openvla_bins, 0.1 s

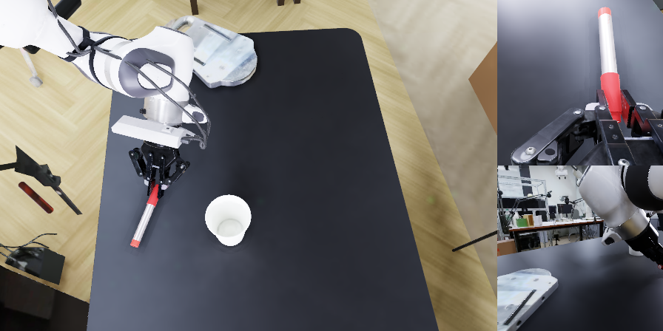R -207 58 873, -18 92 34, -96 -24 14, 19. Camera 836, 0 -45 -89

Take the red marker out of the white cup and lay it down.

128 129 129 128 128 128 17
